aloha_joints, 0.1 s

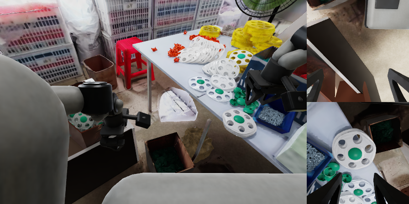R joints -74 76 -65 -110 -26 -66 -65, 381 -245 144, 1 0 -100, -3 100 0, 43. L joints -53 73 -76 -141 -6 58 -58, 337 180 10, -3 0 -100, -100 -1 3, 89. Torso joints 440. Base. Camera 62 62 468, 70 0 -72, 0 -100 0
[-0.934, 1.269, -1.318, -2.464, -0.109, 1.021, -1.007, 0.99, -1.286, 1.329, -1.130, -1.912, -0.448, -1.149, -1.127, 0.48, 0.440, 0.000, 0.000, 0.000]

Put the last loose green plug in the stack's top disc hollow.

done
